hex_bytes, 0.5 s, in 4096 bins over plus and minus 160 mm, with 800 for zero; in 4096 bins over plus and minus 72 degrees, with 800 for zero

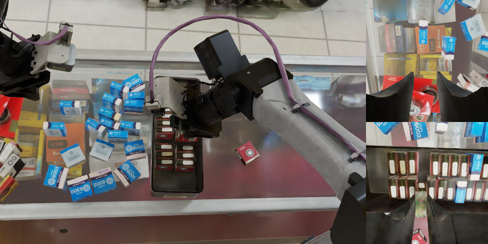R 106 758 287, -52 85 -3, -2 3 100, 15. L -185 735 350, 54 84 -1, 5 -5 -100, 30. Camera 853, 12 92 37, 99 -13 0

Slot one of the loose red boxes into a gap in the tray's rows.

800800800800800800FFF8048177F47F880380AA63
